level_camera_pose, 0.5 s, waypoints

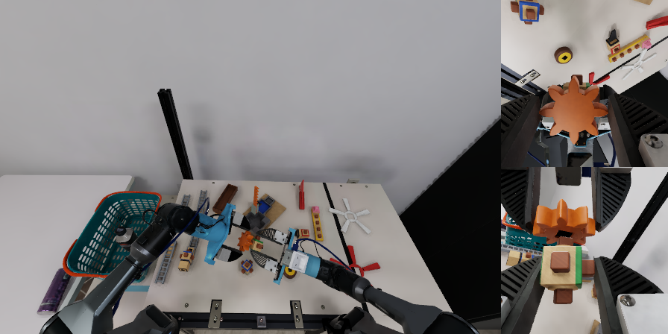R 38 633 283, -93 0 38, 34 -42 84, 43. L -7 602 278, 62 77 14, 33 -42 84, 60. Camera 853, 2 71 70, 100 -3 0
R509658321407500538534458584043 L498650320562577514533458584060

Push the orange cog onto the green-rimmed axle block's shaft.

R509658321407501538534458584000 L499652320562577514532458585019
